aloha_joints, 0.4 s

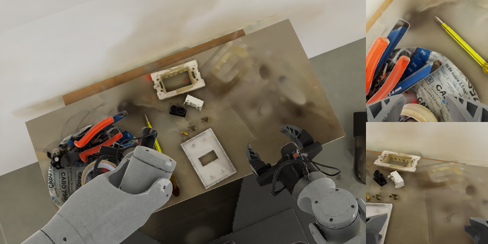R joints -137 -75 87 -107 8 3 -2, 261 -213 140, 81 11 -58, 15 -99 3, 79. L joints 55 -59 -4 -94 -78 50 58, 346 80 112, 38 8 -92, -63 -71 -32, 39. Camera 119 40 1276, 21 -8 -97, -36 -93 0
[0.965, -1.029, -0.078, -1.646, -1.357, 0.877, 1.010, 0.49, -2.397, -1.316, 1.525, -1.875, 0.139, 0.051, -0.030, 1.00]

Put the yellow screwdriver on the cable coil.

[1.060, -1.063, -0.129, -1.677, -1.514, 0.634, 1.184, 0.51, -2.397, -1.316, 1.525, -1.875, 0.139, 0.051, -0.030, 1.00]
